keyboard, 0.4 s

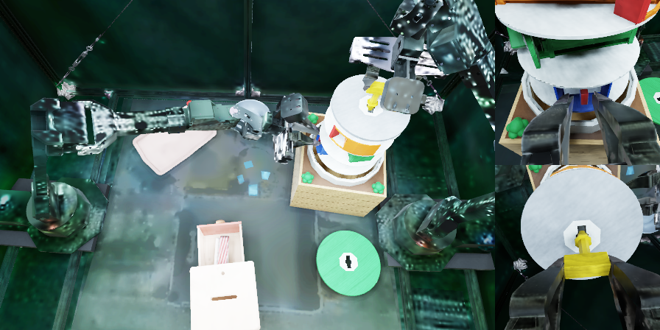R 242 505 378, 1 100 -1, -97 2 23, 42. L 163 697 381, 94 35 -5, -6 2 -100, 20. Camera 927, 0 91 41, 100 -1 0

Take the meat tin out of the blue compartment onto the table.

R> x42 L> d8 f1
